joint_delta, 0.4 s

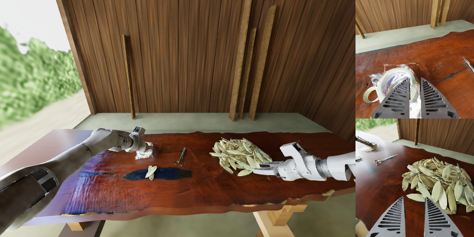R joints -67 -59 20 -107 35 -45 41, 546 -370 106, 62 40 -67, 54 -84 0, 51. L joints 6 38 46 -71 -54 41 0, 778 207 45, 69 -25 -68, -34 -94 0, 25. Base. Camera 41 23 638, 89 0 -46, 0 -100 0

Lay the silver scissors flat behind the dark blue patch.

R500500500500500500500499 L514528464413460553558501
